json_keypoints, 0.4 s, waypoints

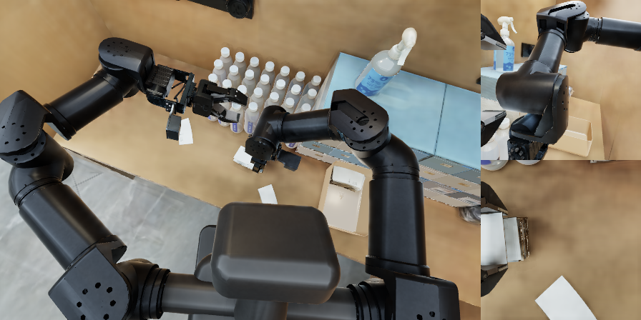R 373 -18 51, 0 0 -100, -94 33 0, 59. L 412 58 392, -14 -97 -21, -12 23 -97, 72. Camera 111 37 962, 28 2 -96, 8 -100 0
{"right": {"points": [372.4, -18.5, 170.9, 410.2, -31.1, 51.0, 335.1, -4.9, 50.9]}, "left": {"points": [428.1, 173.8, 417.1, 406.2, 68.4, 346.9, 417.1, 47.2, 436.2]}}

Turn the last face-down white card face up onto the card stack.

{"right": {"points": [371.1, -16.9, 162.3, 406.2, -28.1, 42.2, 336.0, -3.6, 42.4]}, "left": {"points": [428.1, 173.8, 417.2, 406.3, 68.4, 346.7, 417.1, 47.0, 436.4]}}
